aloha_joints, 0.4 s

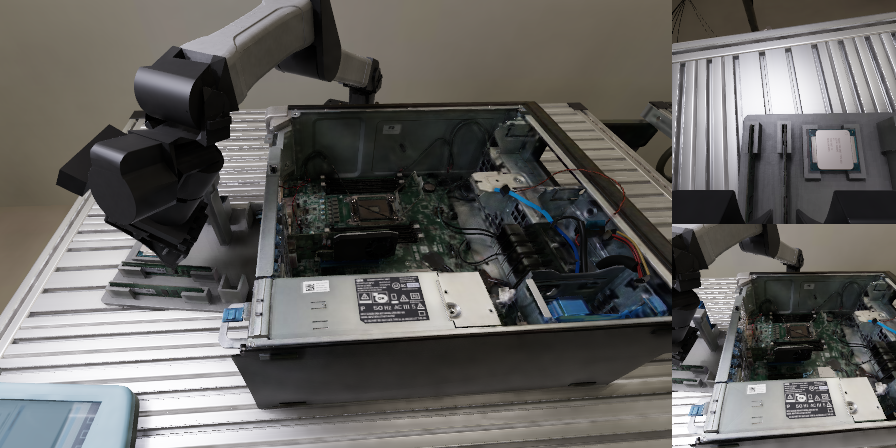R joints -2 154 150 -69 34 64, 555 -80 57, 23 -56 -80, -94 -33 -4, 19. Camera 747 245 451, -64 -26 -73, -39 92 2
[-0.034, 2.687, 2.619, -1.204, 0.588, 1.124, 0.26]

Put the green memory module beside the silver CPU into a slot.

[-0.033, 2.643, 2.485, -1.100, 0.585, 1.126, 0.26]
